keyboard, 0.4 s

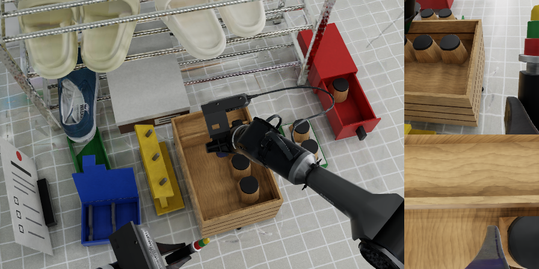R 68 866 417, -12 89 45, 96 -1 28, 54. L -38 766 149, 75 51 42, 41 15 -90, 16. Camera 997, 0 90 44, 100 0 0

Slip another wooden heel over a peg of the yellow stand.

R> f8 L> x16
